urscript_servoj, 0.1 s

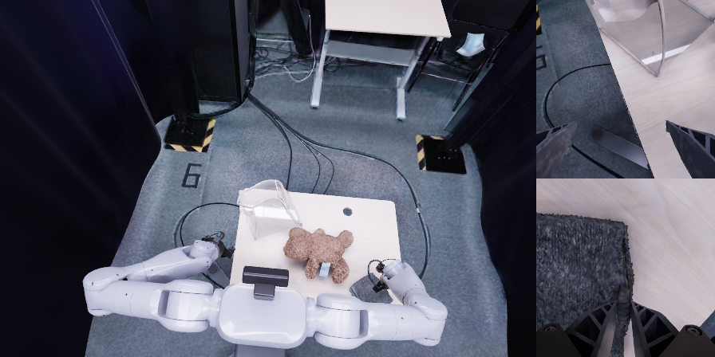R joints -74 -16 22 -71 39 27 20, 233 -525 38, 6 -11 -99, 60 -79 13, 9. L joints 79 -15 -31 -128 -80 26 38, 301 194 183, 47 -17 -87, -35 -94 -1, 79. Camera -107 -4 1539, 48 2 -87, 9 -100 2
servoj([-1.2905, -0.2875, 0.3807, -1.2318, 0.6810, 0.4628, 0.3570]) # right
rq_move(227) # right
servoj([1.3752, -0.2640, -0.5336, -2.2315, -1.4043, 0.4452, 0.6594]) # left
rq_move(11) # left

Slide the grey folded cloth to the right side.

servoj([-1.1690, -0.4097, 0.3876, -1.0437, 0.3778, 0.3523, 0.5078]) # right
rq_move(255) # right
rq_move(8) # left
